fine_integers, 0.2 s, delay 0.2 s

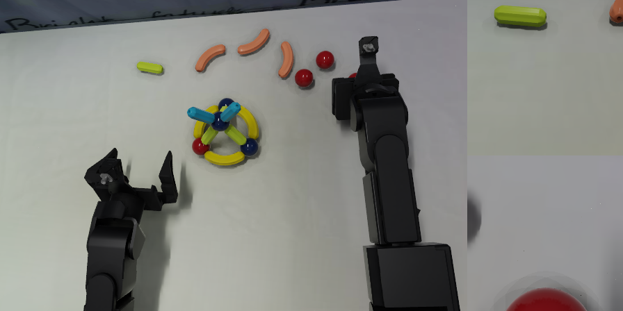R 612 -136 14, 63 9 -77, 14 -99 0, 58. L 434 240 65, 93 2 -38, 2 -100 -1, 99. Camera 288 -26 752, 23 14 -96, 10 -99 -12
61247,-13620,1354,-29010,-2079,-10463,5841,43392,23967,6505,-25918,-224,-17407,9940

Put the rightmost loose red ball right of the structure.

61506,-13607,1713,-28927,-2070,-10694,5902,43365,24190,6558,-25927,-225,-17394,9940
